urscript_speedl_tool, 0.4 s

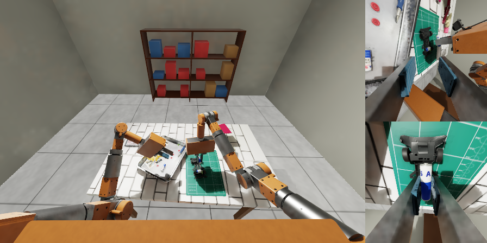R 102 674 415, 3 98 -19, 99 0 15, 13. L -79 610 407, 79 61 -6, 61 -79 -4, 33. Base. Camera 753, 0 66 75, 100 0 0

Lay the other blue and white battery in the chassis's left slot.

speedl(in_tool([0.000, 0.000, 0.000, 0.00, 0.00, 0.00]), a=5) # right
rq_move(234) # right
speedl(in_tool([-0.028, -0.100, 0.068, 0.94, -0.25, 0.23]), a=5) # left
rq_move(157) # left
set_base([0.000, 0.000, 0.000])
